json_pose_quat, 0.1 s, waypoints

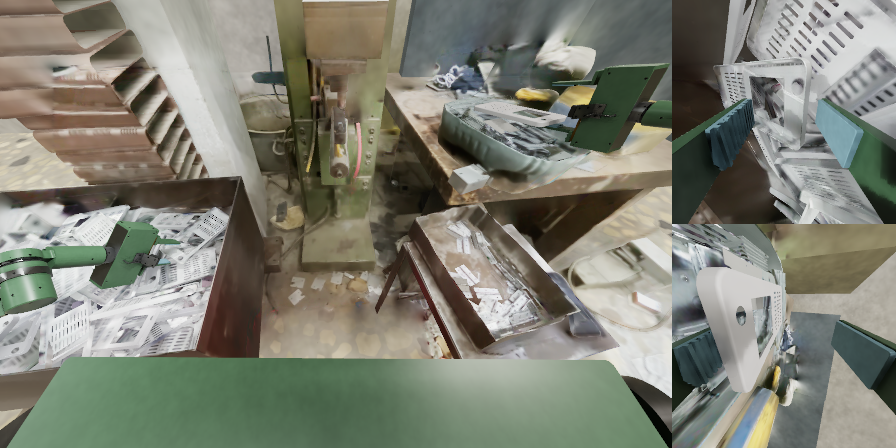R 730 -534 1010, 90 34 -29, 27 11 96, 85. L 499 491 698, 57 -18 -80, -68 45 -58, 57. Base. Head 0 50. Camera 138 0 1259, 64 1 -77, 1 -100 0
{"right": {"position": [0.730, -0.534, 1.010], "rotation": [0.340, 0.456, 0.661, 0.489], "gripper": 0.085}, "left": {"position": [0.499, 0.491, 0.698], "rotation": [0.216, -0.470, 0.824, -0.231], "gripper": 0.057}, "base": [0.000, 0.000, 0.000], "head": [0.000, 0.874]}

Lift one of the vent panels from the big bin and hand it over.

{"right": {"position": [0.730, -0.534, 1.009], "rotation": [0.339, 0.455, 0.662, 0.489], "gripper": 0.086}, "left": {"position": [0.501, 0.491, 0.695], "rotation": [0.217, -0.466, 0.827, -0.229], "gripper": 0.058}, "head": [0.000, 0.872]}
